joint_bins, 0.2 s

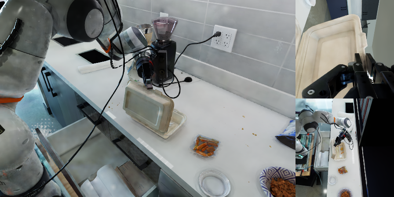R joints 7 37 12 -92 -49 52 -115, 459 -59 191, -60 -80 -9, -13 -1 99, 15. Camera 32 -481 576, 57 58 -58, 71 -70 0

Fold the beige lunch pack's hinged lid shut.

127 127 128 128 130 129 131 162
